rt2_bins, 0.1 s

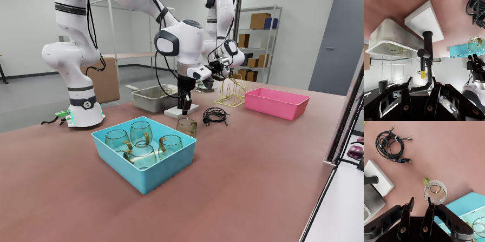R 447 -260 138, -20 10 -97, 80 -56 -22, 44. L 213 85 234, -39 -89 -23, 91 -41 2, 56. Camera 990 -823 429, -64 65 -40, 71 70 1

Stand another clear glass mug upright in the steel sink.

0 128 128 128 128 128 128 126 128 128 128 128 128 128 91
